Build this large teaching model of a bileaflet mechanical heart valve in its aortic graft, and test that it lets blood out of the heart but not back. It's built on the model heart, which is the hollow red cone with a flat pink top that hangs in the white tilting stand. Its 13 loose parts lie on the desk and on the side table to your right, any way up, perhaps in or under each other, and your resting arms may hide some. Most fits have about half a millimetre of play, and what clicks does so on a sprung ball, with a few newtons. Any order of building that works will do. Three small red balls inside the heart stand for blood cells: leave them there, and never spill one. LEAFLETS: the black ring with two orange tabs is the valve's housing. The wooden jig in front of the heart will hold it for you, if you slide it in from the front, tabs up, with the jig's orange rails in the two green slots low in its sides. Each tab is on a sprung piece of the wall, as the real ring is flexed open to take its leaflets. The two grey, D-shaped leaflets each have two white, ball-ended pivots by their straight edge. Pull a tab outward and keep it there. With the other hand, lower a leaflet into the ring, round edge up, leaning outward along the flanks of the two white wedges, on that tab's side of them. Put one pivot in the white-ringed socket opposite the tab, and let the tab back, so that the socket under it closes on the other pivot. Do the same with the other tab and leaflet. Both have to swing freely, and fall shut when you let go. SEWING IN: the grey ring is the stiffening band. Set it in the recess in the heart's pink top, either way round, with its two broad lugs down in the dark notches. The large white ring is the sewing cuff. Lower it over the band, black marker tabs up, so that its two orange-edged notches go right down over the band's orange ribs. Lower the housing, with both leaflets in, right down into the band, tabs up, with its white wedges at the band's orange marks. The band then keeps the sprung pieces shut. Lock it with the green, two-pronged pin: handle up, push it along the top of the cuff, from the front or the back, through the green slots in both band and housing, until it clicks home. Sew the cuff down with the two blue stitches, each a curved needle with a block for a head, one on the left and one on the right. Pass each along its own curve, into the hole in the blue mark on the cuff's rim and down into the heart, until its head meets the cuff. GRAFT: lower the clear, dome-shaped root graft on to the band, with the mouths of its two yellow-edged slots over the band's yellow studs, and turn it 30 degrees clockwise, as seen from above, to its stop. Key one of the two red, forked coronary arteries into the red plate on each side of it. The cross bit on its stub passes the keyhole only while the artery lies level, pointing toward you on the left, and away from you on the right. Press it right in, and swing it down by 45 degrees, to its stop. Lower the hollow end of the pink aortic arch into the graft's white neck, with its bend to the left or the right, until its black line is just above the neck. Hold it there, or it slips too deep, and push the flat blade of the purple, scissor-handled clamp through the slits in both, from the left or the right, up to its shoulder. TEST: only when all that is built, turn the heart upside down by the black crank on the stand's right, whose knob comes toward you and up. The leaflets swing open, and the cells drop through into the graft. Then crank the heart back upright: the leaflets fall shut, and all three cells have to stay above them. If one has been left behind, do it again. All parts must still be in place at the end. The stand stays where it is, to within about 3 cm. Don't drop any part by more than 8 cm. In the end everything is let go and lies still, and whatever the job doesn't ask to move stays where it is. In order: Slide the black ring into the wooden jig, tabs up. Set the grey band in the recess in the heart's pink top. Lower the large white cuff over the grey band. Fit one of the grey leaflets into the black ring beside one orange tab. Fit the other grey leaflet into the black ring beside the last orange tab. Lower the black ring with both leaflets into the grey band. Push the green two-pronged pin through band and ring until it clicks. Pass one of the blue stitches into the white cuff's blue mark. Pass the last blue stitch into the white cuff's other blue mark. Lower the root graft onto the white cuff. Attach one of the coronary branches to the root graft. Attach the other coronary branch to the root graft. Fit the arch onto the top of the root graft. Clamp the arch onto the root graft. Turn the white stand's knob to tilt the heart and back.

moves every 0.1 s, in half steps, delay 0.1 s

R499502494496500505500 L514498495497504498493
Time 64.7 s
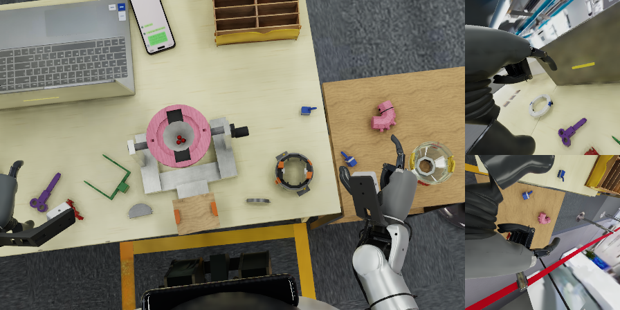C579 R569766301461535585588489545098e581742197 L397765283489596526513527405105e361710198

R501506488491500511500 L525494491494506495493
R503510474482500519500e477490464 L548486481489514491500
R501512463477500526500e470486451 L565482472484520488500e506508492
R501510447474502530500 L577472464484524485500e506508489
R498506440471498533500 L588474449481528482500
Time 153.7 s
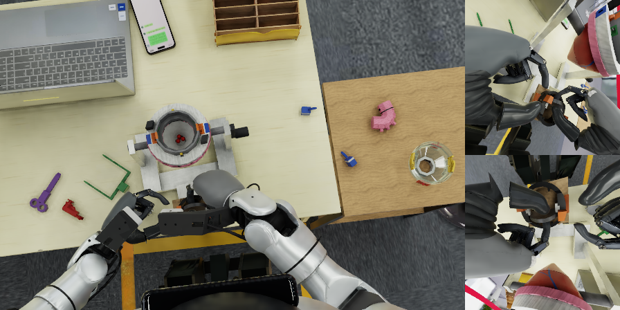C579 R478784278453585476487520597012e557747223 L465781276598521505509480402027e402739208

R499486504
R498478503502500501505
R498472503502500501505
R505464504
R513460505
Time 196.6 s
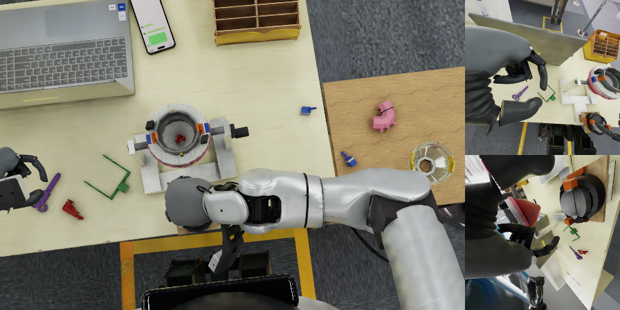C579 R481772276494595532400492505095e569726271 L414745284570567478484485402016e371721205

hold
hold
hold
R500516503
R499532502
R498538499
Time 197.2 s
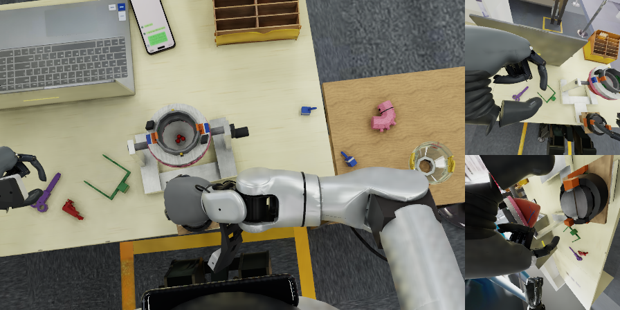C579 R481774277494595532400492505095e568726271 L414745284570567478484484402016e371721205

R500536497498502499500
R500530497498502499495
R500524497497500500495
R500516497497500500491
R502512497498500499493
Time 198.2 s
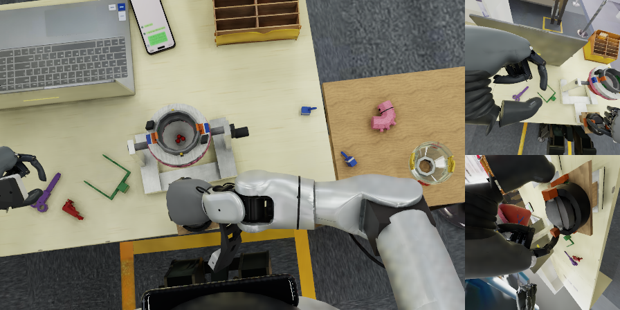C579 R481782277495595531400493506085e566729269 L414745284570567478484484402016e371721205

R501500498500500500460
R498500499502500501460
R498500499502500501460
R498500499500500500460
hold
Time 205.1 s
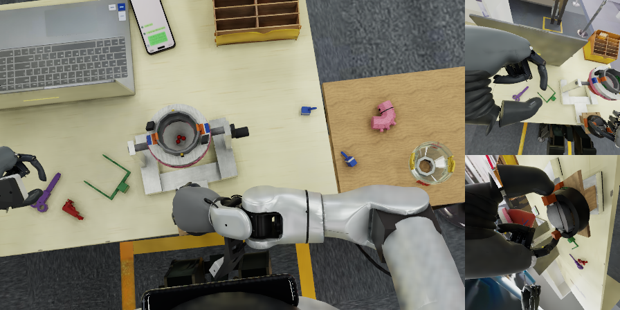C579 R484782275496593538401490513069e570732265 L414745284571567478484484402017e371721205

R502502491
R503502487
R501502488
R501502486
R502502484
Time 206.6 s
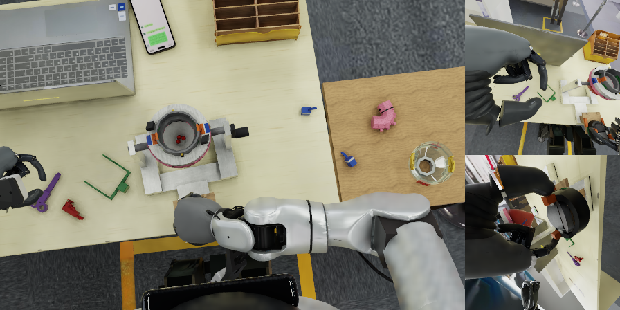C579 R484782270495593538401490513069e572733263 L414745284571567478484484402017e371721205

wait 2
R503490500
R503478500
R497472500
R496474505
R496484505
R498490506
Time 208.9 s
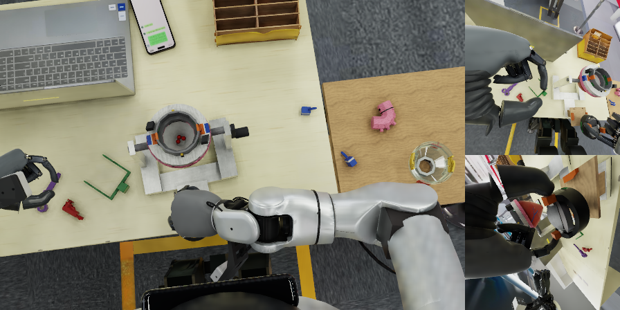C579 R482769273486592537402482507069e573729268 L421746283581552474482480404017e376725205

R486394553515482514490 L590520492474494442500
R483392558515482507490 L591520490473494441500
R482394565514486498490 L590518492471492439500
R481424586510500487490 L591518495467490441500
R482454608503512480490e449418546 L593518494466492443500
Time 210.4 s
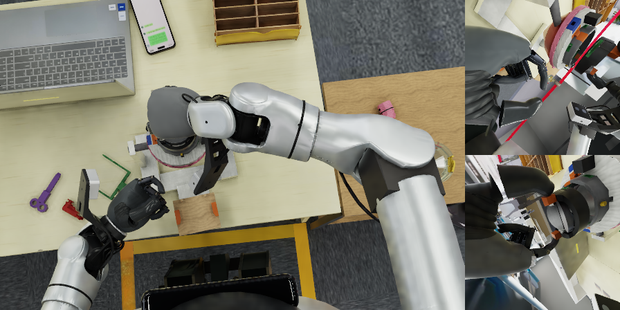C579 R476745312494591540402488513069e561704285 L465756281584447493464454418017e418741203

R502504501
R503504500
R503504500
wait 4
R500504503497500500490
R499506504496500499490
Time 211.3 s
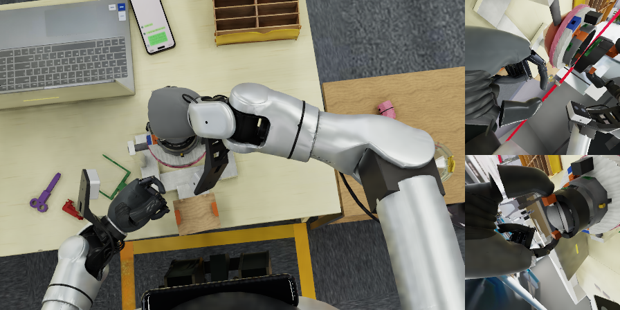C579 R476746312495592540402489513069e561705285 L465756281584446493464454419017e418741203

R498506503
R494506501497500498490
R495508503
R496504502496500499490
hold
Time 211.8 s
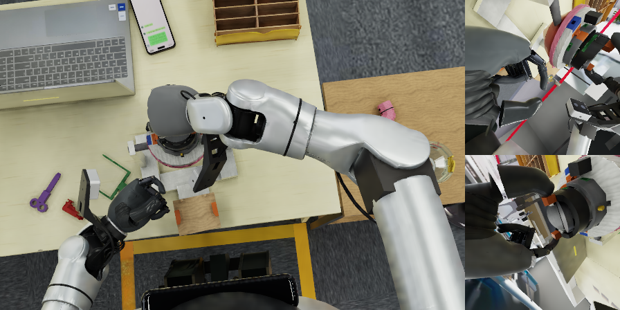C579 R476748313497593537401491514069e559705285 L465756281584446493464454419017e418741203

hold
hold
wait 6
R502502501
R502504501503502500490
R502506501
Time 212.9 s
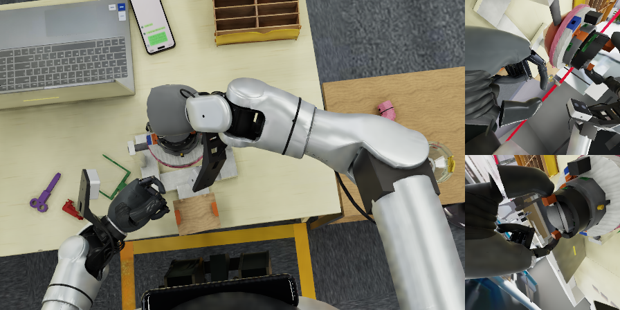C579 R476748314497593537402491515069e559705285 L465756281584446493464454419017e418741203

R501508498
R501508498
R501508498
R503510500
R501510498
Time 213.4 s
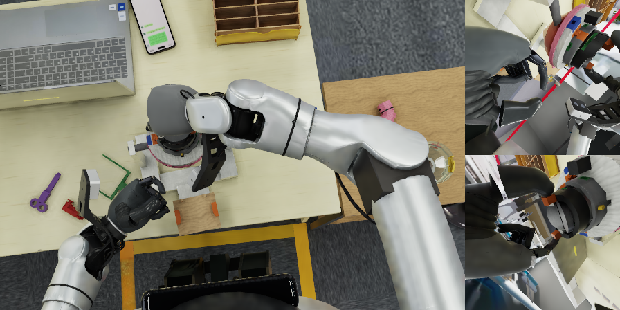C579 R476748314497593537402490515069e559705285 L465756281584446493464454419017e418741203

R501512498
R501514498
R501516498
R501514498
R501514498
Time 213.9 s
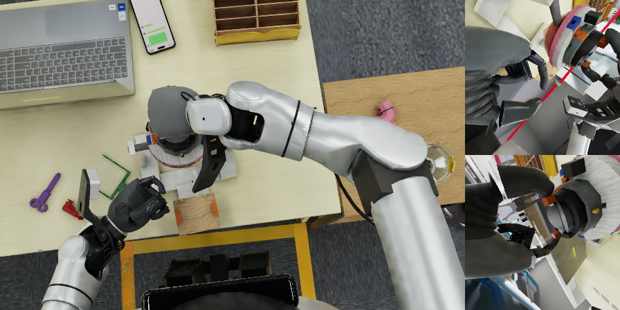C579 R476751314497593537402490515069e559706284 L465756281584446493464454419017e418741203

R501512498
R501512498
R501512498
R501510498
R501508498
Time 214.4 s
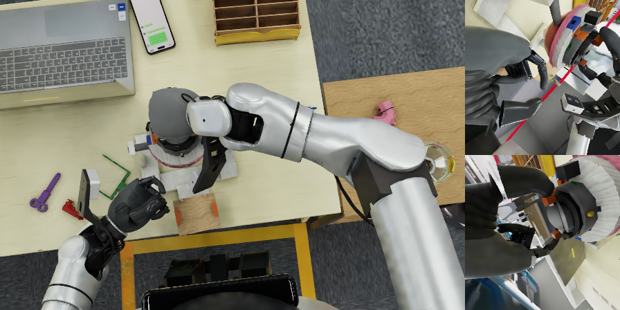C579 R476752314497593537402490515069e558707284 L465756281584446493464454419017e418741203

R501508498
R501510498
R501510498
R501508498
R501508498
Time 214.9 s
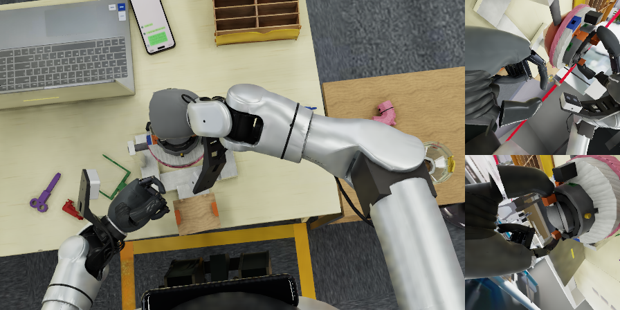C579 R476753314497593537402490515069e558707284 L465756281584446493464454419017e418741203

R501508498
R501508498
R501506498
R501506498
R501506498
R501506498
R500500500
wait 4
R500500500500500500514
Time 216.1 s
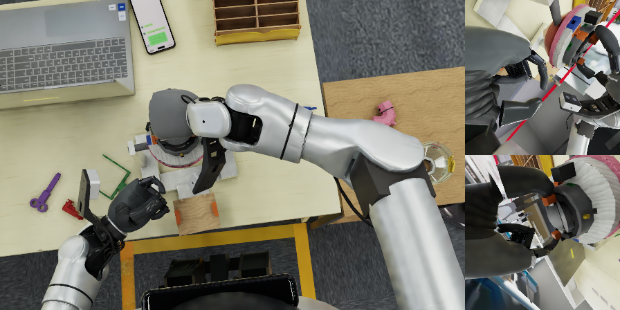C579 R476754314497593537402491515069e558707284 L465756281584446493464454419017e418741203

hold
hold
R504504501500500500492
R504504501500500500491
R506504499
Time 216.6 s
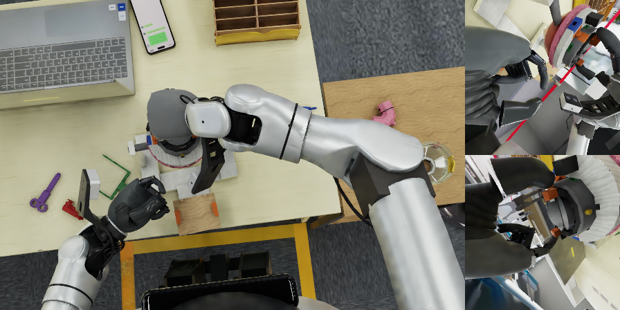C579 R475753313496592538402489514075e558707284 L465756281584446493464454419017e418741203

R507506501
R506506502
R506506502
R495504503498502499513
R483504505498502499513
R489494501498500499506
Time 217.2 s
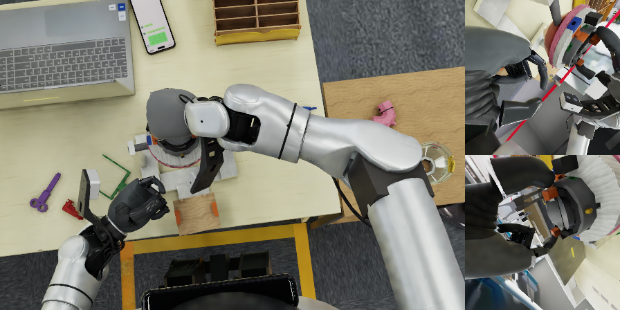C579 R474753314496593538402490515079e557707284 L465756281584446493464454419017e418741203

R498486496
R505476497
R508472496
R511466496
R512462494
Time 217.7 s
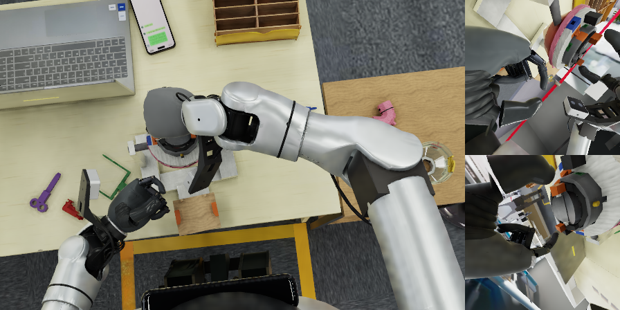C579 R474749313497593537402491515081e557705284 L465756281584446493464454419017e418741203

R511466496
R507474498
R504486498
R500494500
hold
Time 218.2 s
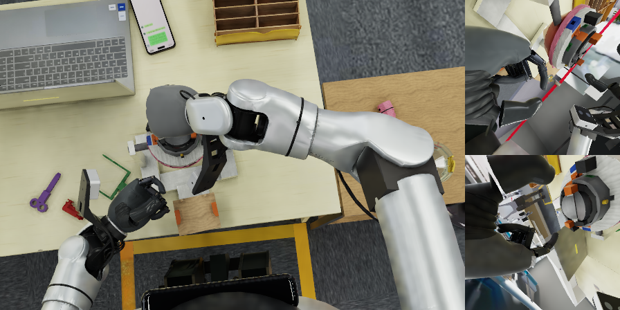C579 R476743312497593537402491515082e560704285 L465756281584446493464454419017e418741203

hold
R493500492495502506500
R487500485489506514500
R478504470479510527489
R474504462472512536489
R476504463466518540486
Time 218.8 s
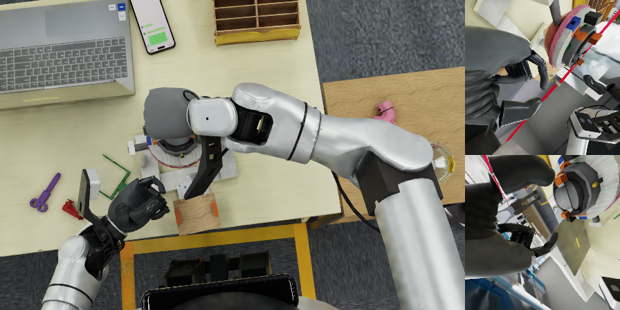C579 R472743308485595528405479521076e561709283 L465756281584446493464454419017e418741203

R479500468462522542491
R489498476461526540488
R495498483460528538491
R503500492462530536488
R511502499461532533491
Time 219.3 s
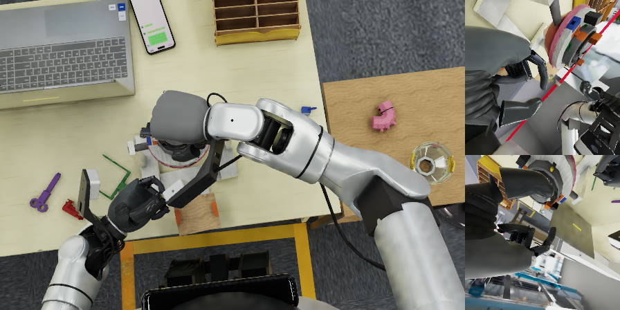C579 R468741303454589504425459552051e565724272 L465756281584446493464454419017e418741203

R521506506461536530487
R527508511462536529491
R537516514462538526500
R545522517460540525500
R548528517461536520500
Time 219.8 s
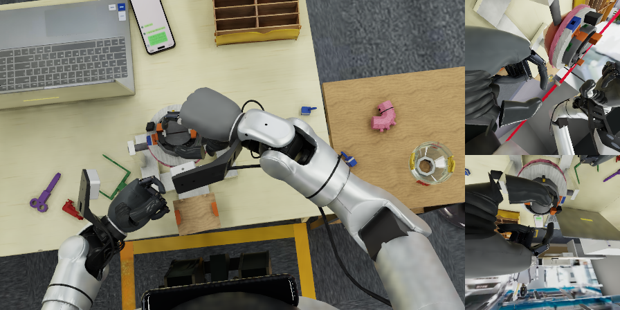C579 R475742306431573495459467585035e568736258 L465756281584446493464454419017e418741203

R549530515465532516500
R544526512473528512500
R539524508477524510500
R529518505484516508500
R520514503489512504500
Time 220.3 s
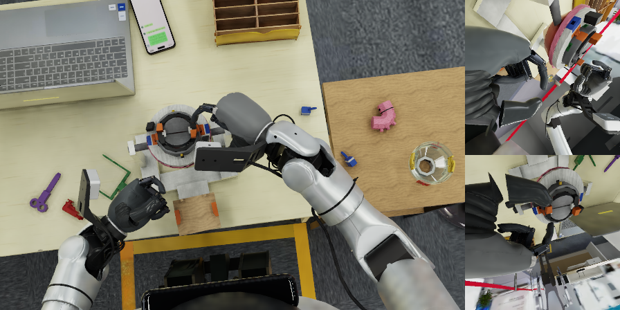C579 R485748310422562496485488598035e571743247 L465756281584446493464454419017e418741203

R512506501493506502500
R503502500
hold
hold
R497504500
R494506501
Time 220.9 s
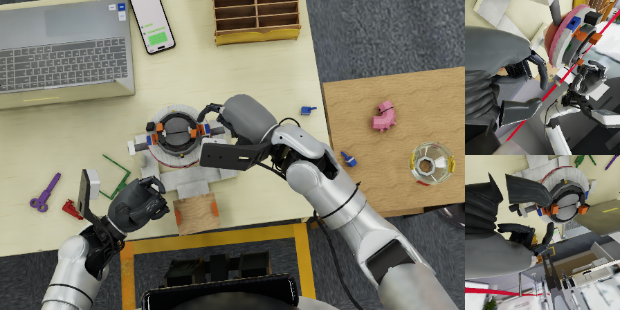C579 R487750310420561496489492599035e571743245 L465756281584446493464454419017e418741203

R494506501
R492506501
R492506501
R490504500
R493504499
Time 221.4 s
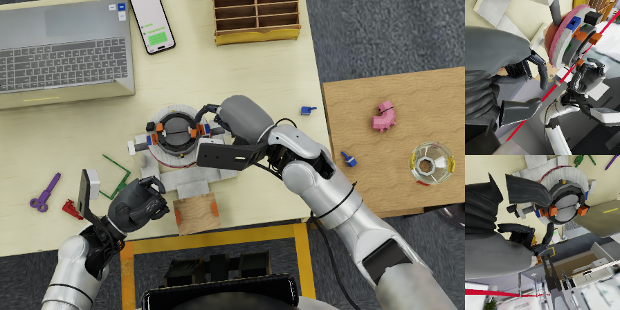C579 R485751310420560496489492599035e570743245 L465756281584446493464454419017e418741203

R492504501
R492506501502500501500
R492506501
R492506501
R492506501
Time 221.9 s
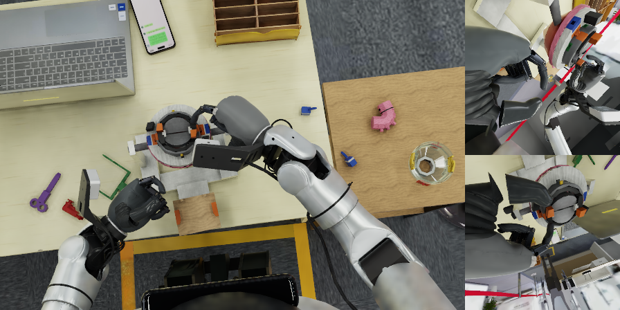C579 R484753310420560497490492599035e568743245 L465756281584446493464454419017e418741203

R493504499
R493504499
R492504501
R490504503
R495502503
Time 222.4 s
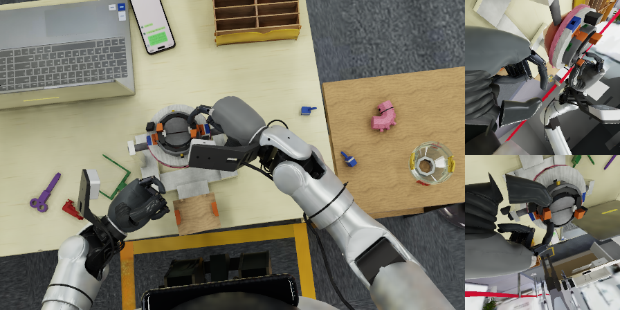C579 R482754311420560497490492599035e567743245 L465756281584446493464454419017e418741203

R496502505
R498500506
R498500506
hold
hold
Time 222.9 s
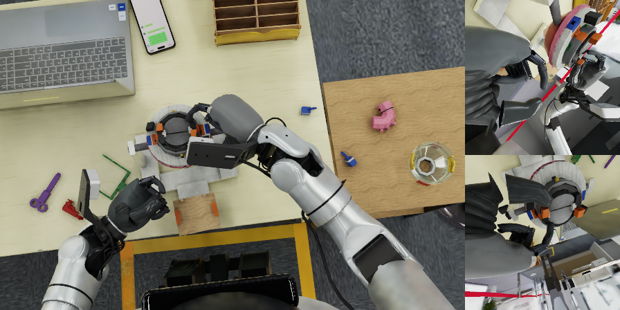C579 R481754312420560497489492599035e566743246 L465756281584446493464454419017e418741203

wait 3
R499500502
R500500503
R500500503
hold
hold
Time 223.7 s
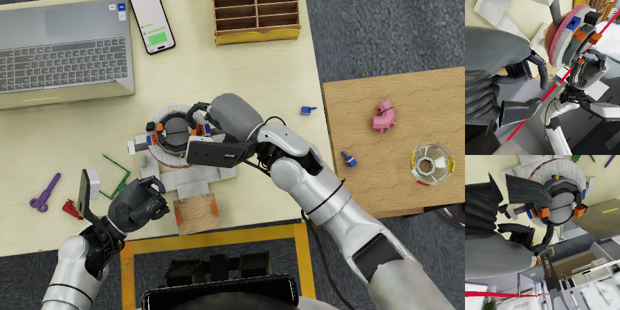C579 R481754312420560497489491599035e566743247 L465756281584446493464454419017e418741203

hold
hold
R500500503
R499500504
R499498504
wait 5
R500500503
hold
R499500504
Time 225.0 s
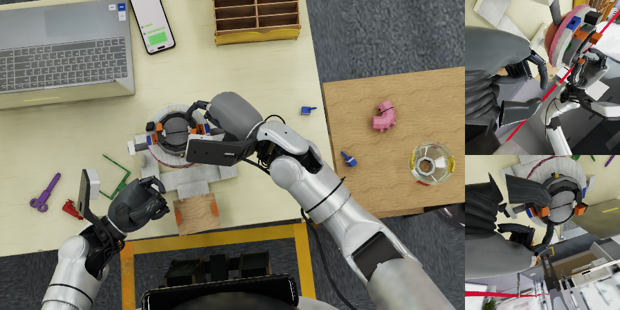C579 R481754313420560497489491599035e565742247 L465756281584446493464454419017e418741203

R499500504
hold
hold
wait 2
R501500496502498501500
R503500490
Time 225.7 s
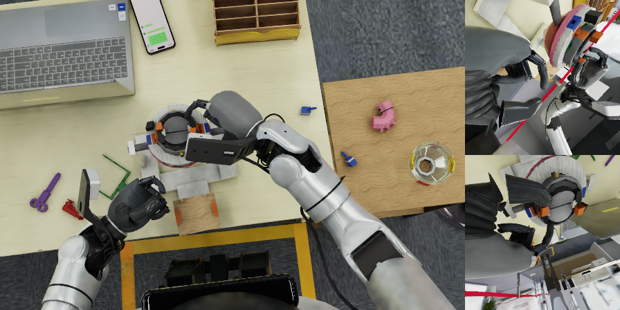C579 R481754313420560497489491599035e565742248 L465756281584446493464454419017e418741203

R504502485500498500494
R502504484500498500494
R501504483500496500500
R500502480
R501502486
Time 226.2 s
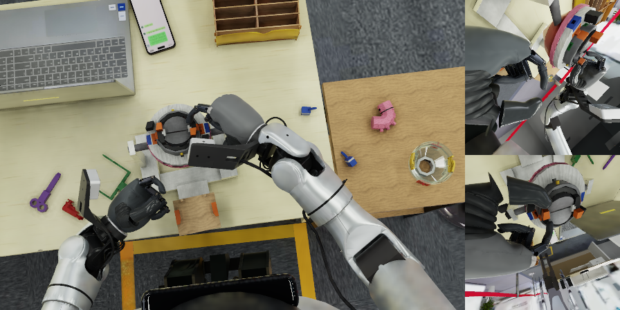C579 R481754311419559496488490599029e566743246 L465756281584446493464454419017e418741203

R501504493
R499502494
R499502494
R499502494
R499502494
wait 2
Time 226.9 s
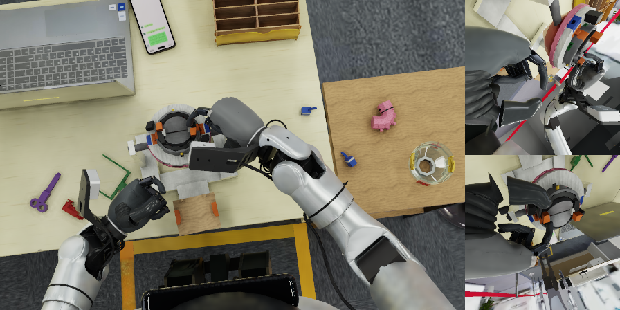C579 R481754310420559495487490599029e567743245 L465756281584446493464454419017e418741203

hold
hold
R500500500500500500472
R500500500500500500472
R500502500498500499491
R500502500498500499491
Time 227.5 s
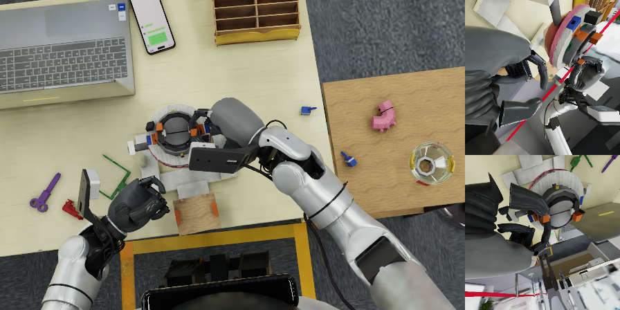C579 R481754309420559495487490599012e567743245 L465756281584446493464454419017e418741203

R500500500501500498491
hold
hold
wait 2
R502500501500496500491
R500500503500494500491
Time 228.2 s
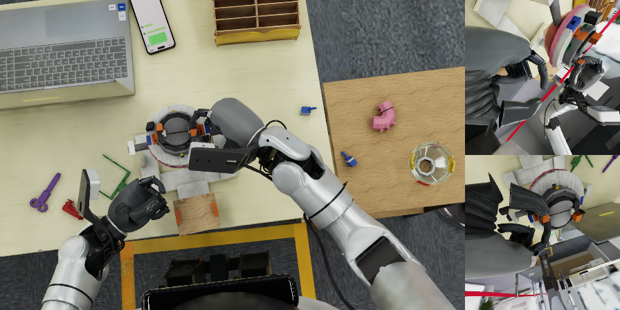C579 R481754309420560495487490599011e567743246 L465756281584446493464454419017e418741203

R500502503500492500491
R500502503500492500491
R500500503500492500491
R500500503500494500491
hold
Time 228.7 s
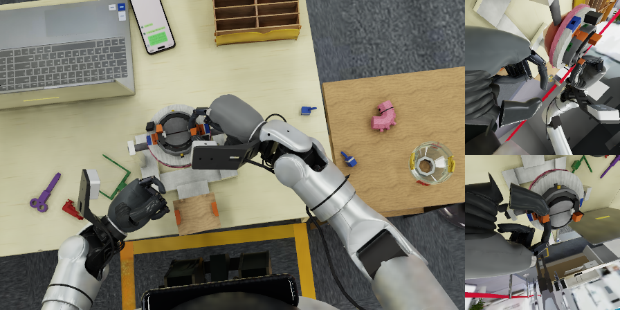C579 R481754310420560490480490597011e568742248 L465756281584446493464454419017e418741203

hold
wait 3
R500500500500504500491
R500500500500504500514
R500500500500502500512
R503496502500500500517
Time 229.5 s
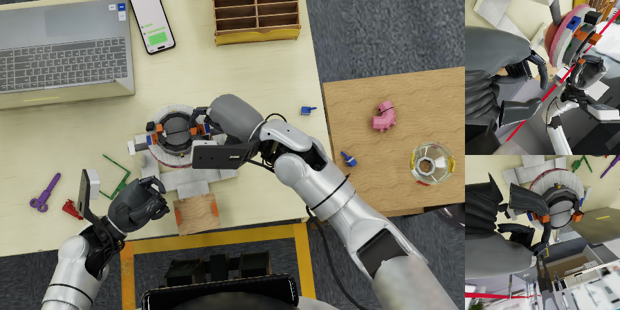C579 R481754310420560490480490598014e568742249 L465756281584446493464454419017e418741203

R506492502500500500511
R512482507500502500506
R517472511
R519470512
R519474512
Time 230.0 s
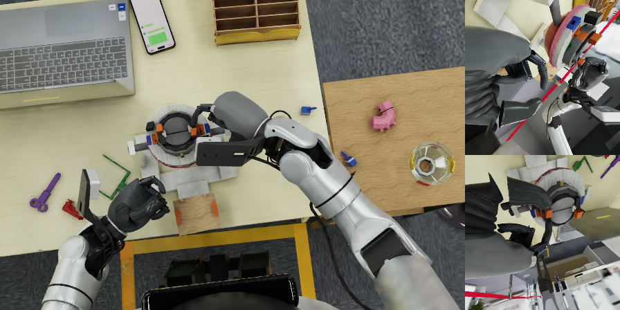C579 R484751311421560489480491598026e569742249 L465756281584446493464454419017e418741203

R511484509
R503492505
R499496502
R502496501
R500496500
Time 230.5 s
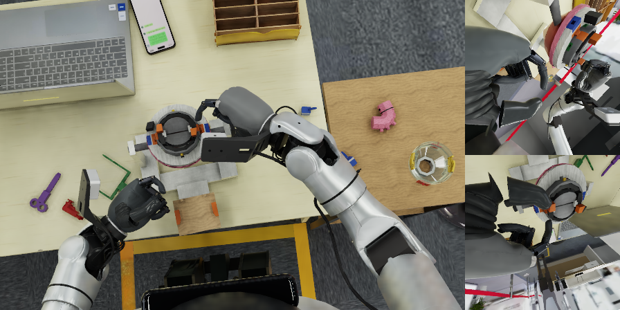C579 R486749312421560490481491598026e571741250 L465756281584446493464454419017e418741203

hold
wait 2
L506502499502506507500
L511502499505512514500
L517504495511522529505
L519506492515528540505
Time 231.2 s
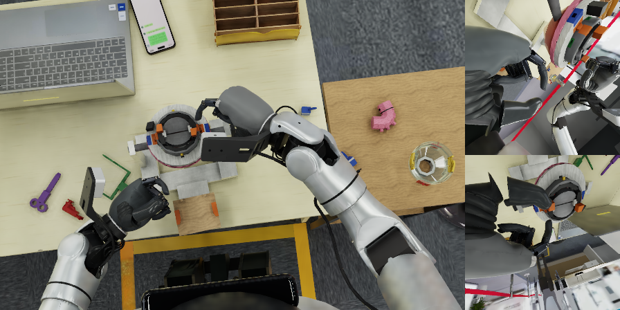C579 R486748312421560490481490598026e571741250 L468757280587453486462453420018e417741204

L510512490517530546506
L504518488520530549505
L495524486522528553506
L490526484522526553505
L481532485522524553506
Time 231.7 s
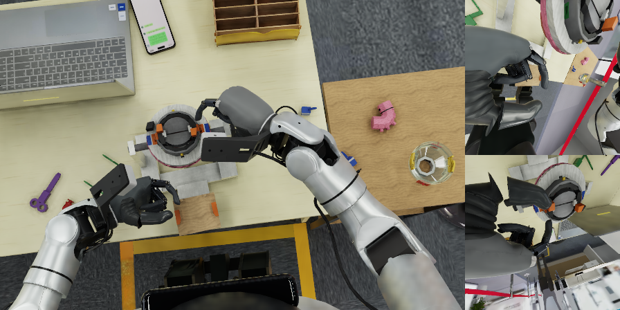C579 R486748312421560490481491598026e571741250 L471762275591498458462449423024e408740209

L474536487524524554505
L466538491524520554506
L462540493525518555505
L457542497525518555506
L453540501526516554505
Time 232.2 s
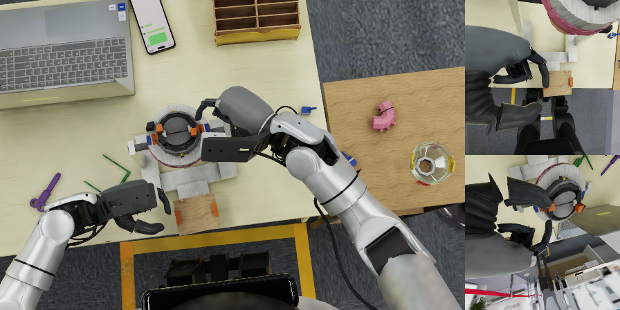C579 R486748312421560490481491598026e571741250 L465773271568549446472449419031e399737212

L450540509530514552507
L449540510532514550506
L447538519533514552506
L447536525535514550505
L454534533537516547500
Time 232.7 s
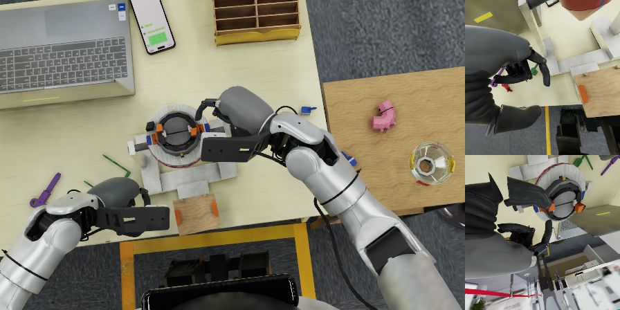C579 R486748312421560490481491598026e571741250 L453785273528587459482463409038e392734215

L456532537538518545500
L461530543541520542500
L464530546542522541500
L475526541536524536500
L484522540532524530500
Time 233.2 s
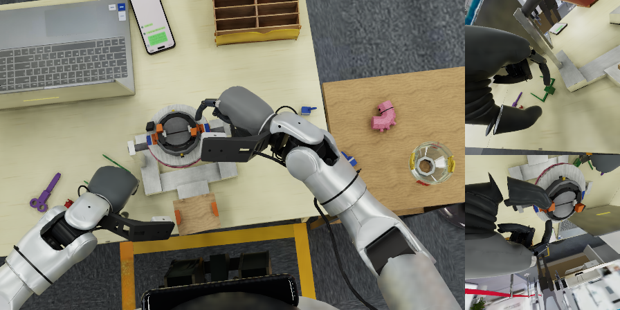C579 R486748312421560490481491598026e571741250 L444794282485599492473489404039e390732220

L492516537527522524500
L498512529521520519500
L498506522516514512500
L500504516511510509500
L499502507505506504500
